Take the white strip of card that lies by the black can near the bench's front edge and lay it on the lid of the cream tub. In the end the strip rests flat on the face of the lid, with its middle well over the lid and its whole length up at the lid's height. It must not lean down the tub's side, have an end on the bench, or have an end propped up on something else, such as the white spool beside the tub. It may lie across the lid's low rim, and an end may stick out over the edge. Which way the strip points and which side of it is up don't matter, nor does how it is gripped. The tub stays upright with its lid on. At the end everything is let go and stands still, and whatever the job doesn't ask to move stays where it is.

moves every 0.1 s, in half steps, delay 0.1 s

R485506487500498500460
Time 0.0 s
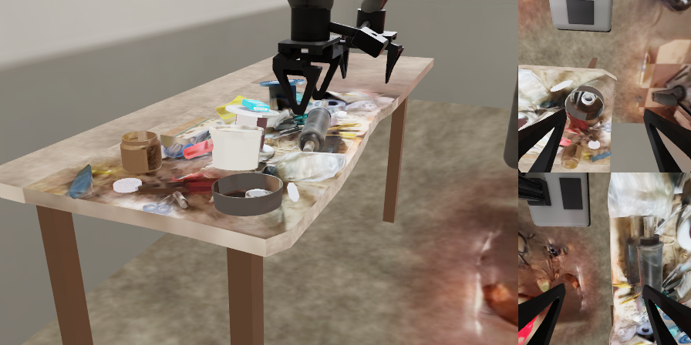C523 R557563525497600501410497543089e631478551 L518554442500600499460499408089e546490363

R469512472500494500460 L504502501
R439528439499484499462 L504502501
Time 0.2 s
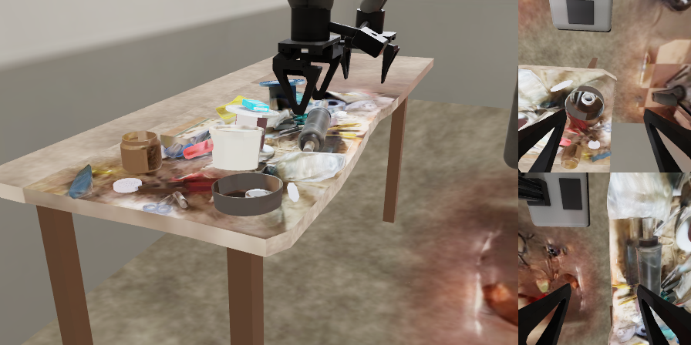C523 R555564524497600501409496542066e629479551 L518554442500600499460499408089e546490363

R421542420500478497482
R406554404499470499500e374558475
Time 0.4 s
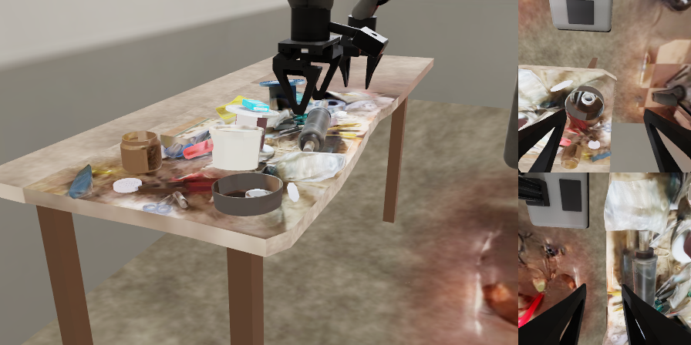C523 R549567519498600501407497537039e621484550 L518554442500600499460499408089e546490363

R404558400499466499500e378554462
R402564406499464499500
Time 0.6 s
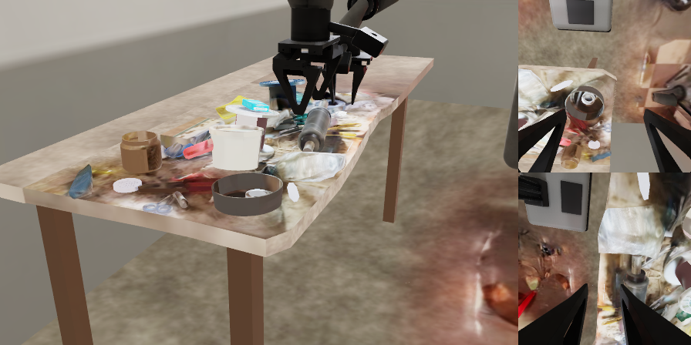C523 R541574510499600501404499528037e609490548 L518554442500600499460499408089e546490363

R405570403497462500500
R422586410497466497500
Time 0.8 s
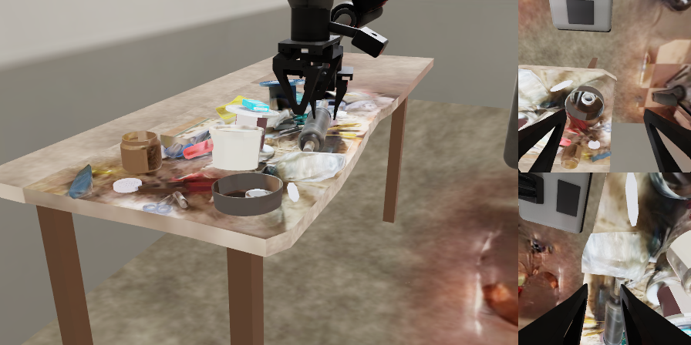C523 R530580503498600502401498515037e599495543 L518554442500600499460499408089e546490363

R436598415498470496500
R453592436497480497500
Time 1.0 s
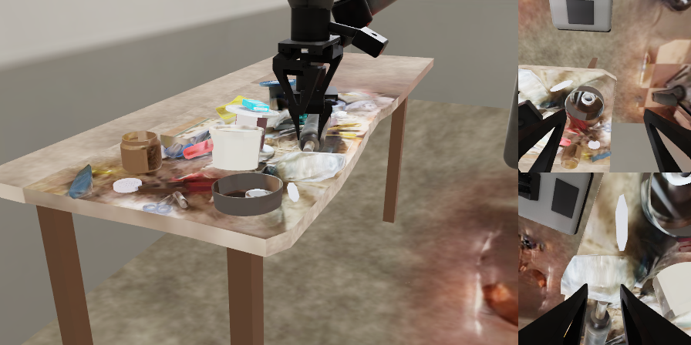C523 R523589495499600501400499504037e591502537 L518554442500600499460499408089e546490363

R468582449497488497500
R483558471
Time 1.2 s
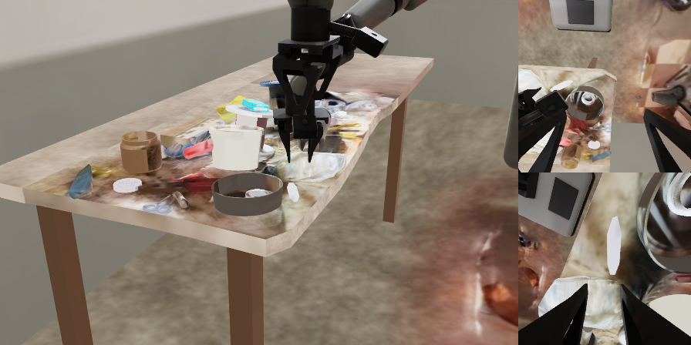C523 R519598490500600501400500498037e586508532 L518554442500600499460499408089e546490363

R491534483
R492512490
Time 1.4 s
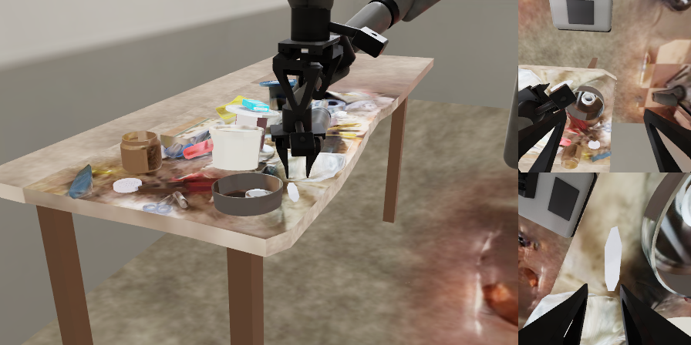C523 R518604488501600501400501497037e584511529 L518554442500600500460500408089e546490363

R493502493
R496500496
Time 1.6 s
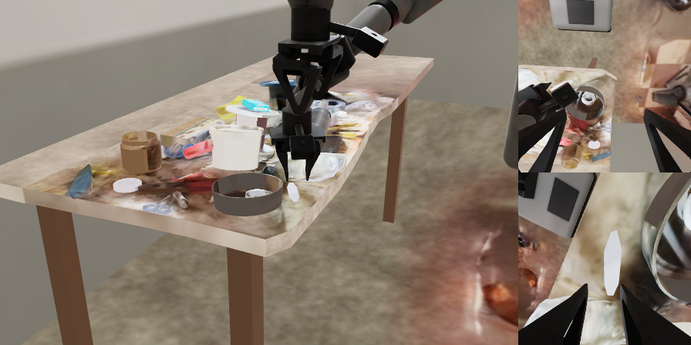C523 R518605488501600501400501497037e584512528 L518554442500600500460500408089e546490363

R494500497
R494500497
R494500497
R496500496
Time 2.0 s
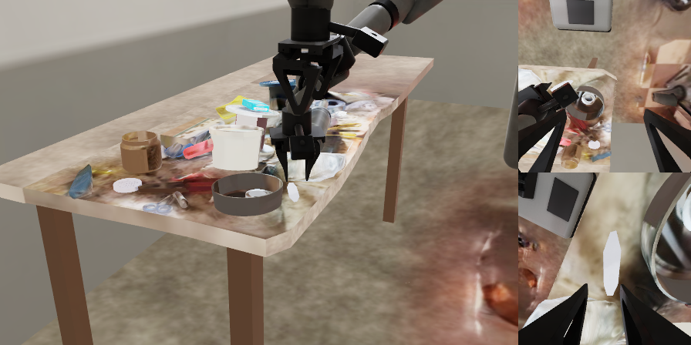C523 R518605488501600501400501497037e584512528 L518554442500600500460500408089e546490363

R497500497
hold
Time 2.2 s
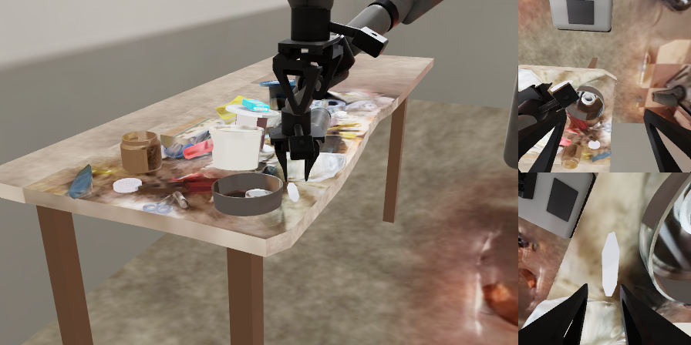C523 R518605487501600500400501496037e584512528 L518554442500600500460500408089e546490363

hold
hold
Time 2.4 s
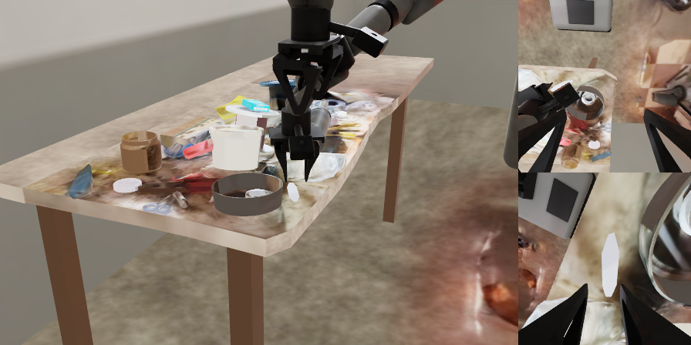C523 R518605487501600500400501497037e584512528 L518554442500600500460500408089e546490363

R499504499
R496508499
R496510496
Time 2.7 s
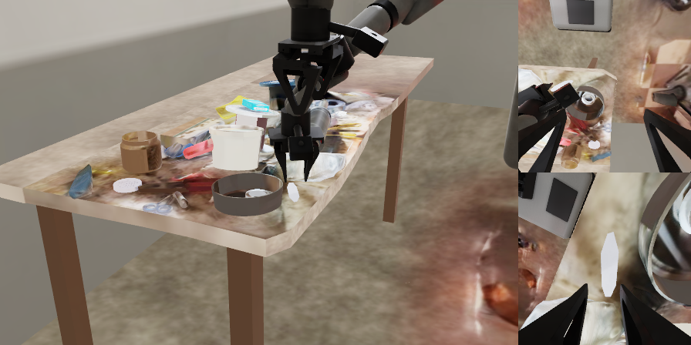C523 R517605487501600501400501497037e583513528 L518554442500600500460500408089e546490363

R496506496
R494506495
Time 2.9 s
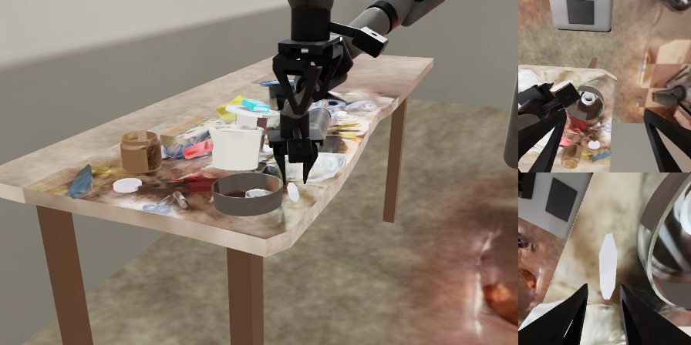C523 R517606487501600501400501497037e583513527 L518554442500600500460500408089e546490363

R494508495
R495510493
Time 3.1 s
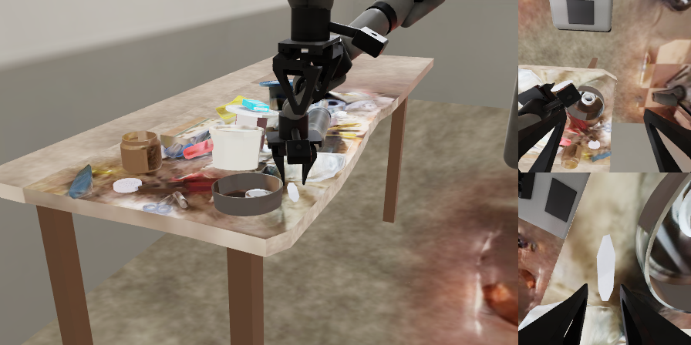C523 R516607487501600501400501497037e583514526 L518554442500600500460500408089e546490363

R497508494
R497506497
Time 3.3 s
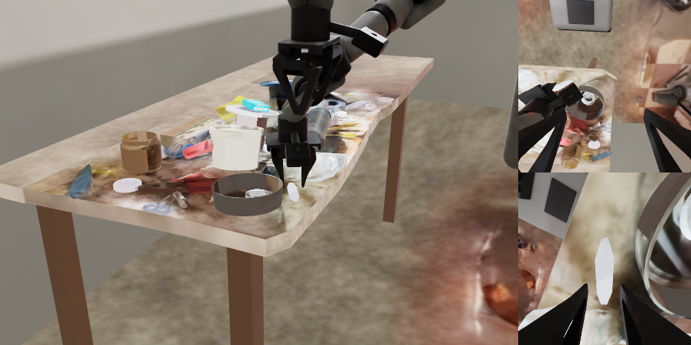C523 R516608486501600501400501497037e582515526 L518554442500600500460500408089e546490363

R499506499
R501508499
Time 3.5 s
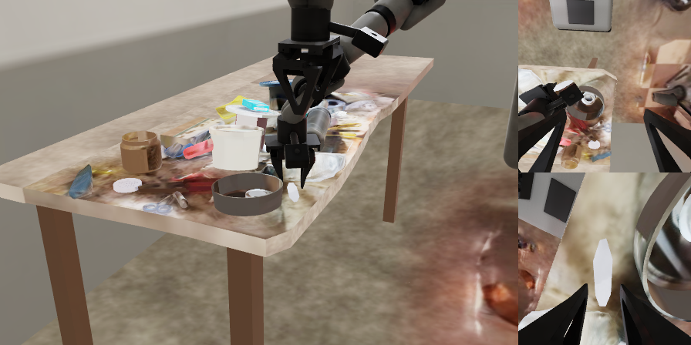C523 R515608486501600501400501497037e582515525 L518554442500600500460500408089e546490363

R501508499
R499508499
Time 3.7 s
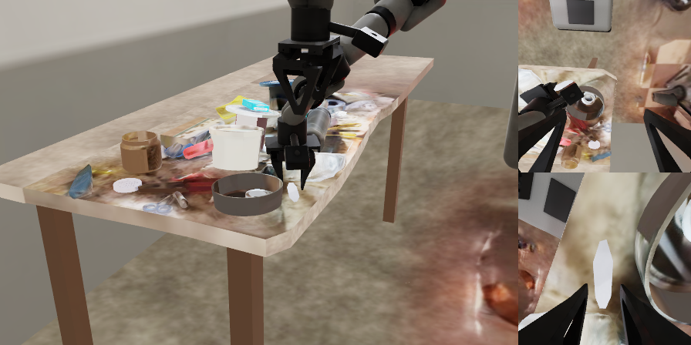C523 R516609486501600500400501497037e582515525 L518554442500600500460500408089e546490363

R499506499
R500508497
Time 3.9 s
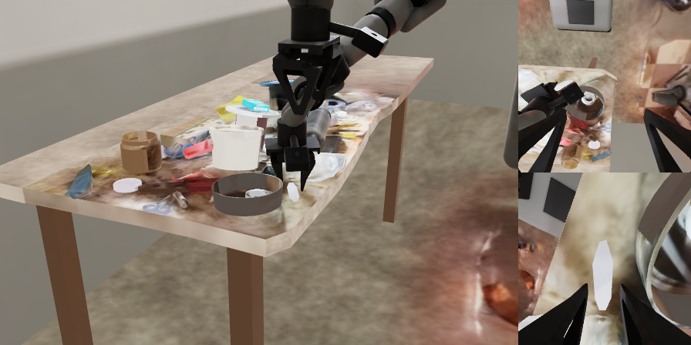C523 R515610486500600501400501497037e582516525 L518554442500600500460500408089e546490363

R500500500
hold
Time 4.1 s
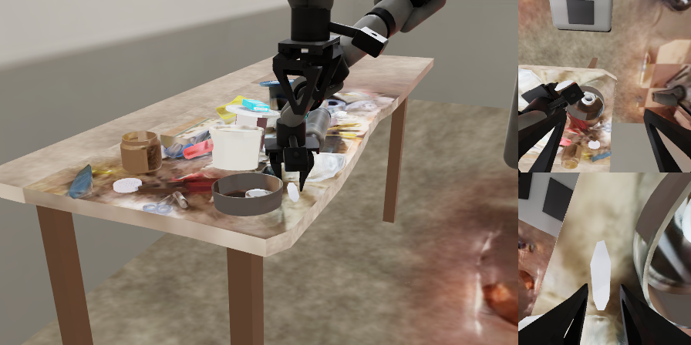C523 R515610486500600501400500497036e582516524 L518554442500600500460500408089e546490363

hold
hold
R501502499500500500477
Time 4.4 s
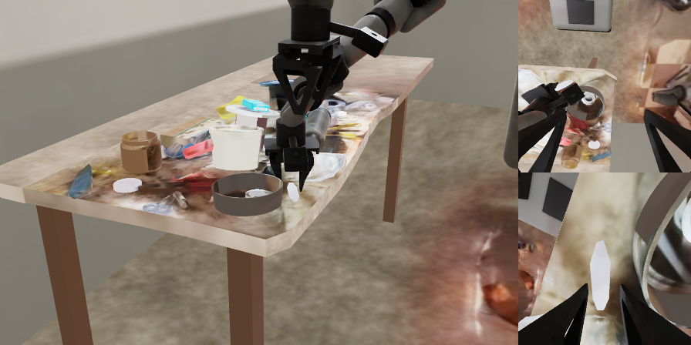C523 R515610486500600501400500497036e582516524 L518554442500600500460500408089e546490363

R501502499500500500477
R501504501500500500487
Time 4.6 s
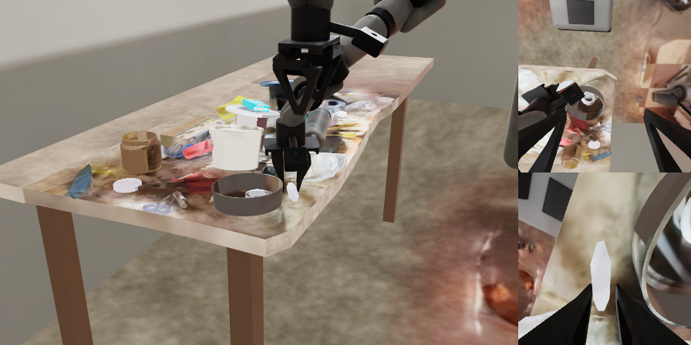C523 R515610486500600501400500497022e582516524 L518554442500600500460500408089e546490363

hold
hold
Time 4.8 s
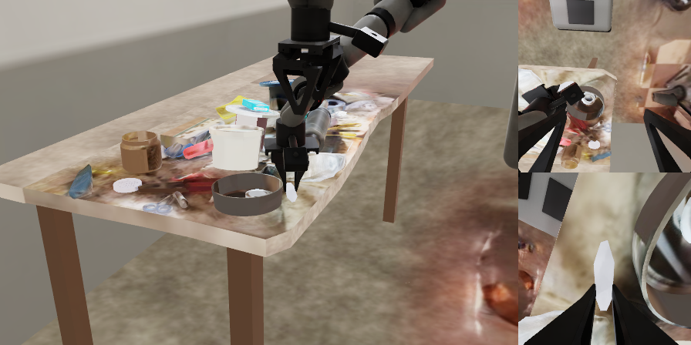C523 R515610486500600500400500497018e582516524 L518554442500600500460500408089e546490363

hold
R503502500500500500506
R501480501
R500458500
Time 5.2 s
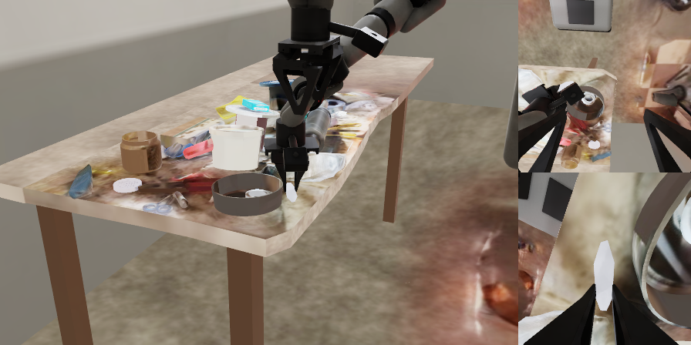C523 R515610486500600500400500496018e582516525 L518554442500600500460500408089e546490363

R489414512
R480382525
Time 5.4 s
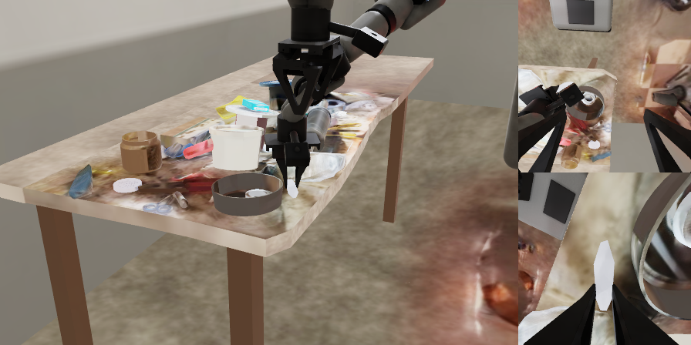C523 R515605486500600499400500496018e582513526 L518554442500600500460500408089e546490363

R463368547494502503500
R452370562489502503500
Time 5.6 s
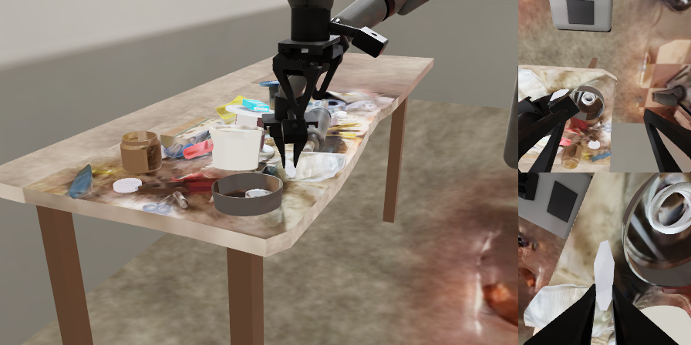C523 R513594487500600498400500496018e583507530 L518554442500600500460500408089e546490363

R445392585489500503500
R439412594487500502500
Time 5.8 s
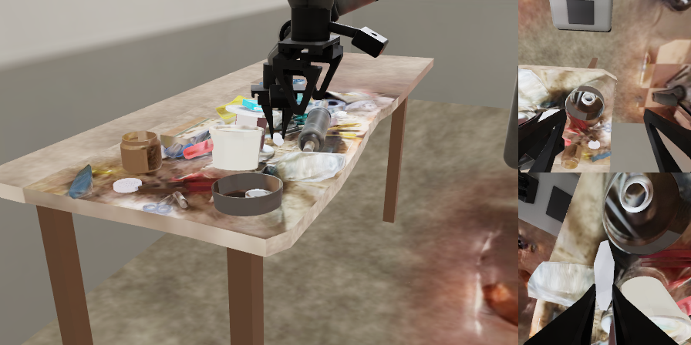C523 R507581494498600493400498496018e584501533 L518554442500600500460500408089e546490363

R430454601486502504500
R426490608487502502500
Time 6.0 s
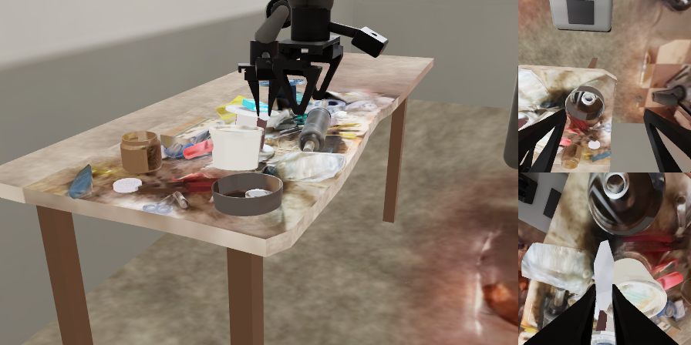C523 R500573503496599488400495495018e585498535 L518554442500600500460500408089e546490363

R445530582490500499500
R458548549491498498500
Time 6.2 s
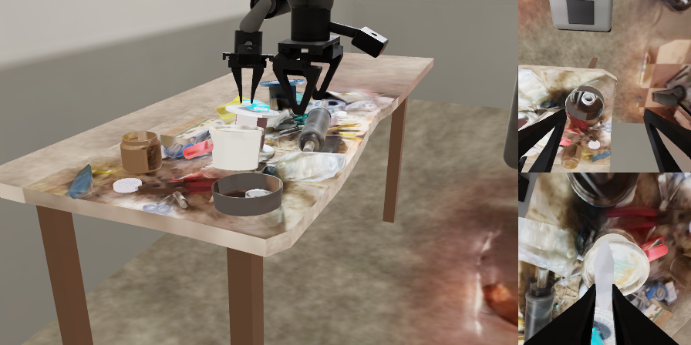C523 R492573516494599485400494498018e583499534 L518554442500600500460500408089e546490363

R477542514494496497500
R486522501
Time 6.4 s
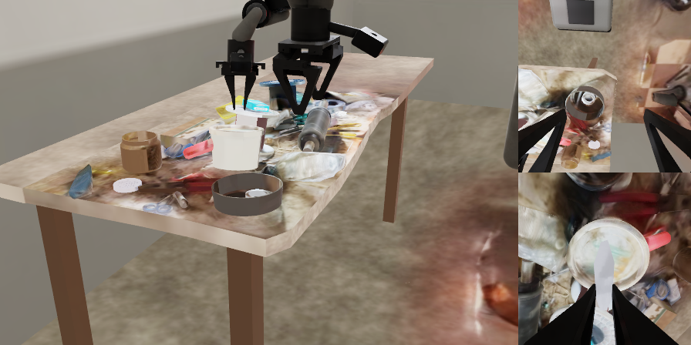C523 R489578521495598482400495498018e579501530 L518554442500600500460500408089e546490363

R493506496
R493496496
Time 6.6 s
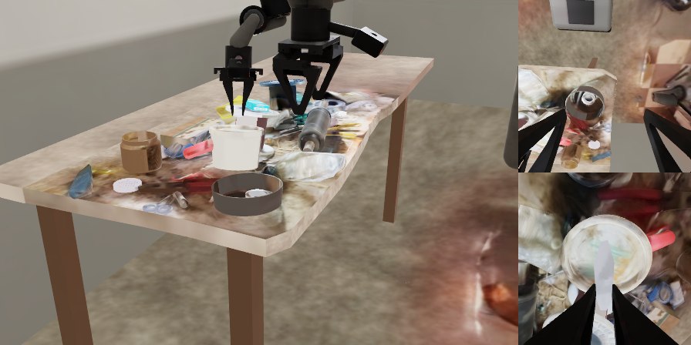C523 R488580521496598482400495497018e577502528 L518554442500600500460500408089e546490363

R499496499
R499496499
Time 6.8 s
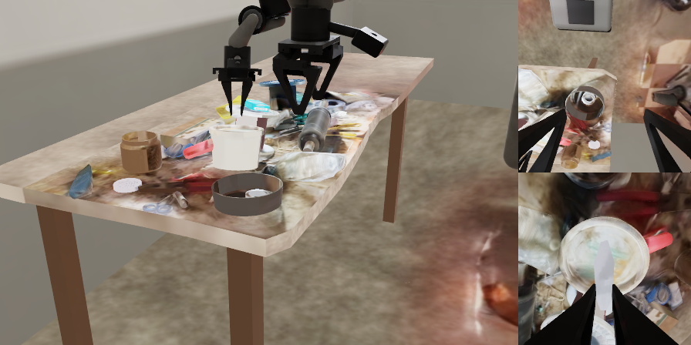C523 R488580521495598482400495496018e577503528 L518554442500600500460500408089e546490363

R499496499
R497496500
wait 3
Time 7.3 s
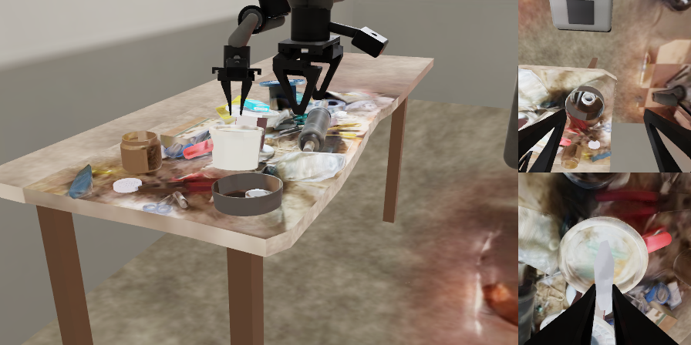C523 R487580521495598482400495497018e577503528 L518554442500600500460500408089e546490363

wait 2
R501502496
R501506493
R501510490
R501518487501498501500
R502522486
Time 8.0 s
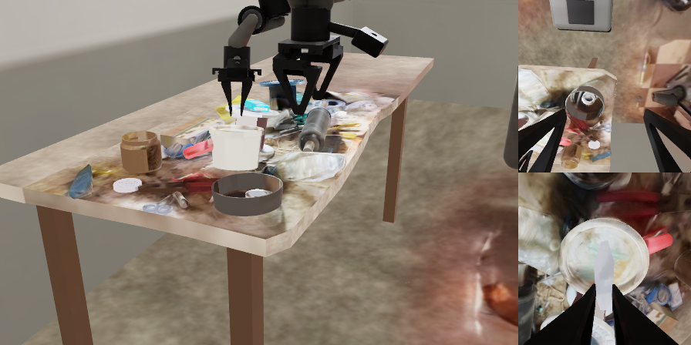C523 R488581520496598482400495496018e577503527 L518554442500600500460500408089e546490363

R499522489
R498516493
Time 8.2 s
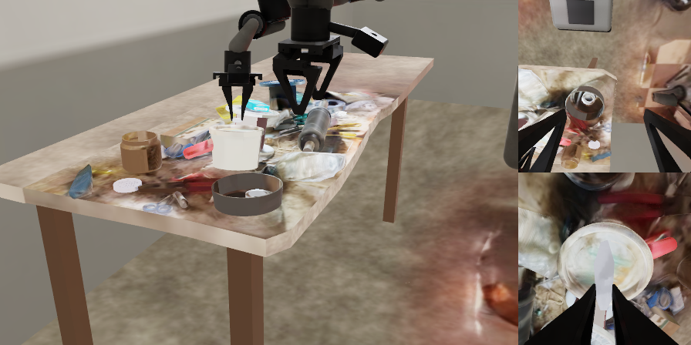C523 R488583519496598482400495495018e576504527 L518554442500600500460500408089e546490363

R497512494
R499508499500502500529
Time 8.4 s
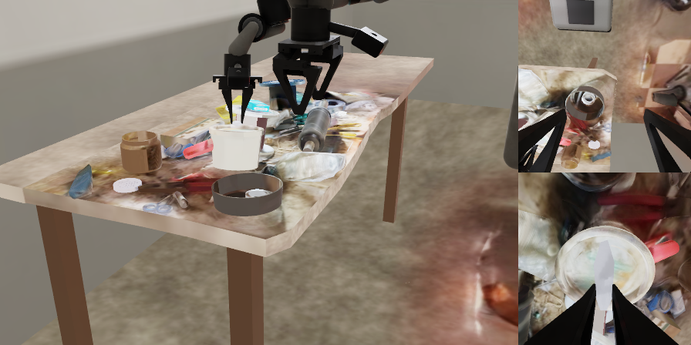C523 R488584518496598483400495495018e576504526 L518554442500600500460500408089e546490363

R499504499500502500529
R497502497499500501519
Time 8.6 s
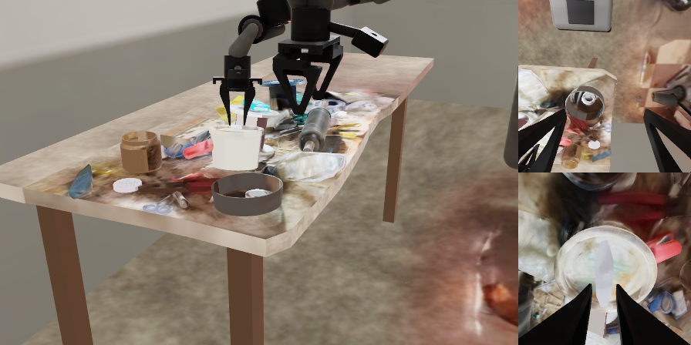C523 R488585518496598483400496495035e576505526 L518554442500600500460500408089e546490363

hold
hold
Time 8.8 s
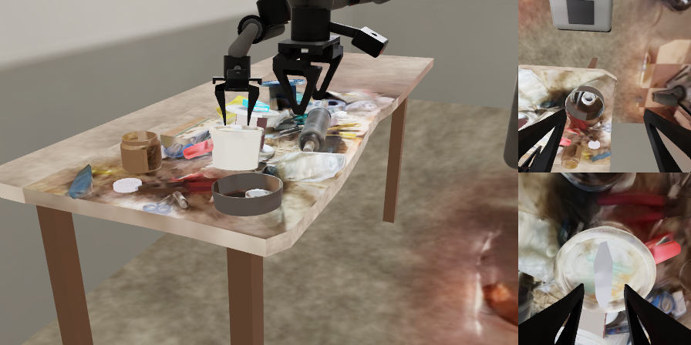C523 R488585518496598482400495495046e576505526 L518554442500600500460500408089e546490363

hold
hold
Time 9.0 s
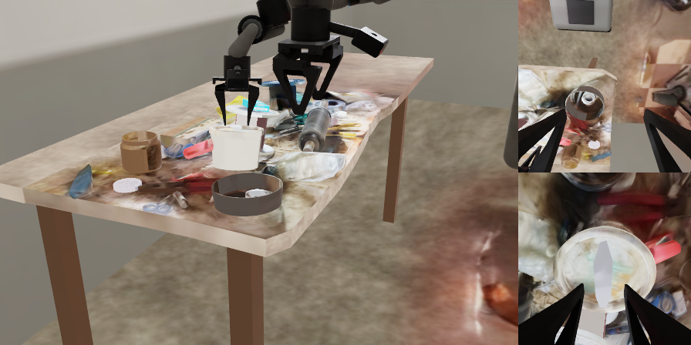C523 R488585518496598482400495495046e576505526 L518554442500600500460500408089e546490363

hold
hold
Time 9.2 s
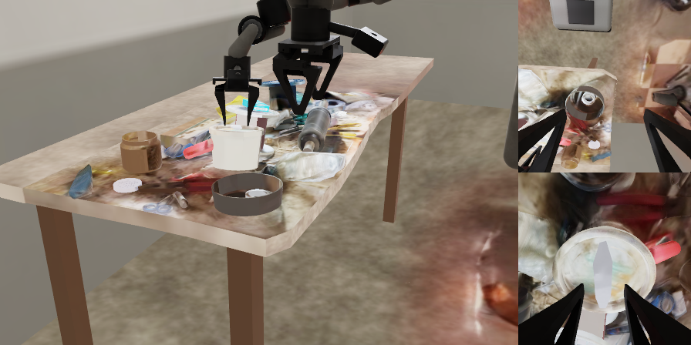C523 R488585518496598482400495495046e576505526 L518554442500600500460500408089e546490363

R500484503
R503470506
R503448508
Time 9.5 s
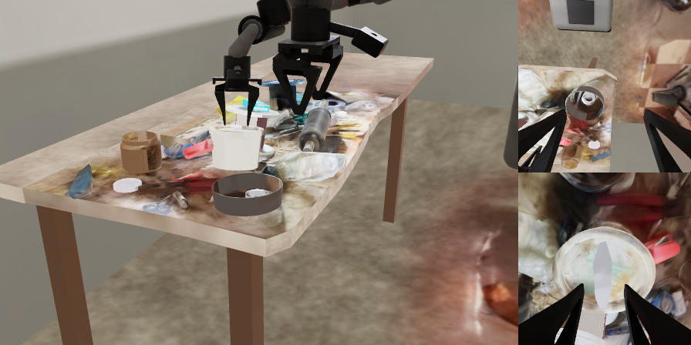C523 R488584518496598482400495495046e576504526 L518554442500600500460500408089e546490363

R502434515
R499428516
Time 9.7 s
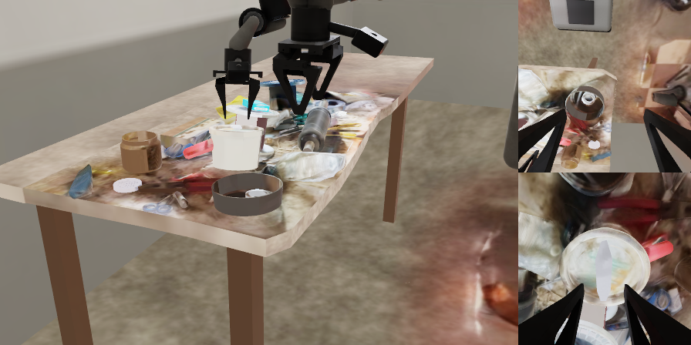C523 R488579518496598481400495495046e578503528 L518554442500600500460500408089e546490363

R502432513
R505450510
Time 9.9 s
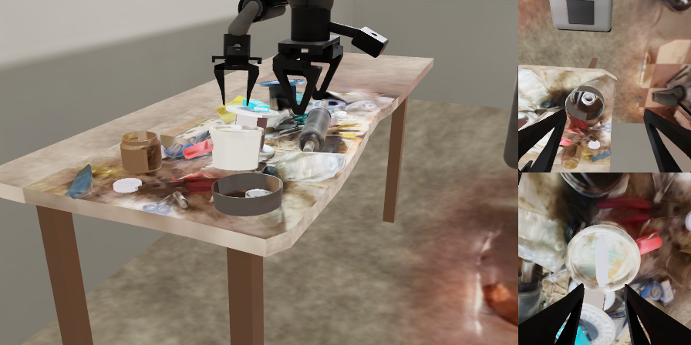C523 R487573519495598481400494495046e579499530 L518554442500600500460500408089e546490363

R505466507
R504484504
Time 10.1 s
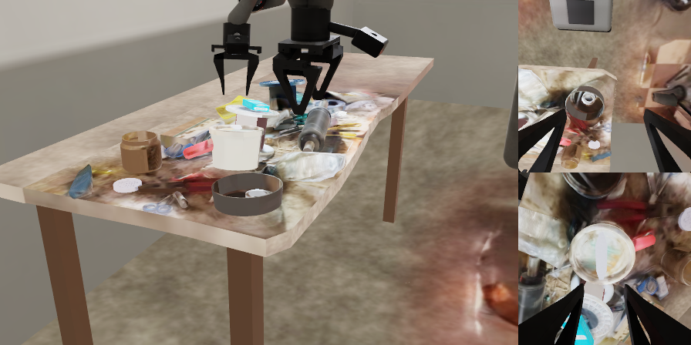C523 R487568520495598482400494495046e579497531 L518554442500600500460500408089e546490363

R504494501
R503496500
